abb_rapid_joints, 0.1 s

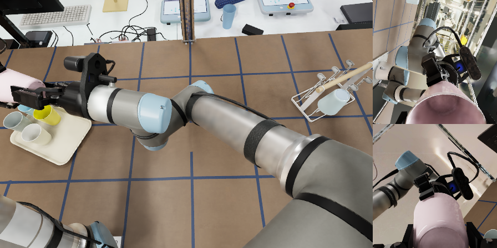R joints 128 -56 87 -211 -52 45, 447 344 435, 26 96 0, 68 -18 -71, 62. L joints -50 -117 -69 -174 56 70, 457 388 431, -26 -97 0, 33 -9 94, 78. Camera 181 -22 795, 42 4 -91, -2 -100 -5
T_ROB_R: MoveAbsJ [128.4,-55.7,87.0,-210.9,-52.4,44.6], vmax, fine, tool0;
T_ROB_R: g_MoveTo 61.8;
T_ROB_L: MoveAbsJ [-49.6,-116.6,-69.1,-174.4,56.0,70.2], vmax, fine, tool0;
T_ROB_L: g_MoveTo 77.6;

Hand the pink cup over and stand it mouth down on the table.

T_ROB_R: MoveAbsJ [128.3,-55.8,87.4,-211.1,-52.4,44.5], vmax, fine, tool0;
T_ROB_R: g_MoveTo 21.1;
T_ROB_L: MoveAbsJ [-49.6,-116.6,-69.1,-174.3,56.0,70.2], vmax, fine, tool0;
T_ROB_L: g_MoveTo 87.8;
